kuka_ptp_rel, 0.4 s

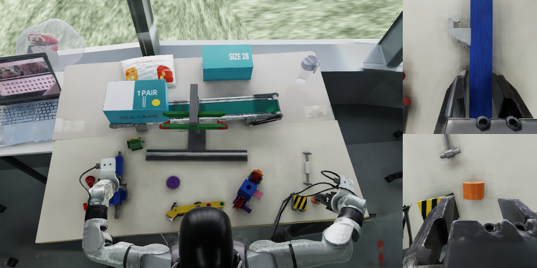R joints -38 -99 60 36 101 50 35, 195 -404 52, 33 14 -93, -36 -90 -26, 51. L joints -35 77 -24 20 -76 53 -1, 317 333 18, 51 3 -86, 6 -100 0, 24. Camera -30 8 1063, 45 0 -90, -3 -100 -2

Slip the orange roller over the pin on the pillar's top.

R: GRIP(52.3)
L: PTP_REL {A1 -0.24, A2 0.61, A3 0.60, A4 -0.83, A5 -0.78, A6 1.15, A7 0.77}
L: GRIP(0.0)
